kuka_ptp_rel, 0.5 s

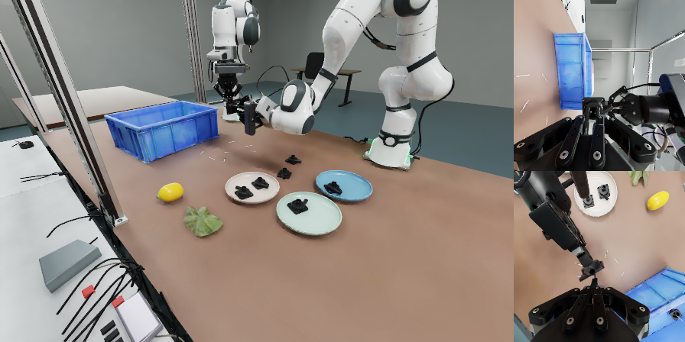R joints 91 20 -49 -103 17 115 -25, 421 -72 255, 1 -1 -100, 88 -48 1, 2. L joints -22 24 -14 -125 -118 112 65, 431 -16 245, 1 -100 0, 0 0 100, 18. Camera 1082 696 479, -64 -59 -49, -67 74 0

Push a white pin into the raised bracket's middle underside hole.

R: PTP_REL {A1 -1.69, A2 -0.71, A3 2.11, A4 -0.19, A5 -1.14, A6 0.43, A7 -14.27}
R: GRIP(0.1)
L: PTP_REL {A1 0.06, A2 0.07, A3 -0.06, A4 0.07, A5 0.04, A6 -0.02, A7 -0.02}
L: GRIP(0.3)
